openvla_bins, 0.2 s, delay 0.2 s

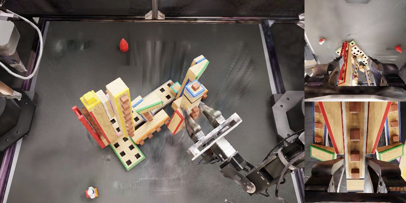R 92 12 598, -59 -73 34, -81 53 -26, 31. L -280 -41 504, 31 39 87, -1 -91 41, 53. Camera 729, 0 -41 -91

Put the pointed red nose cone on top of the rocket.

128 129 128 128 128 128 0 128 128 128 128 128 128 201
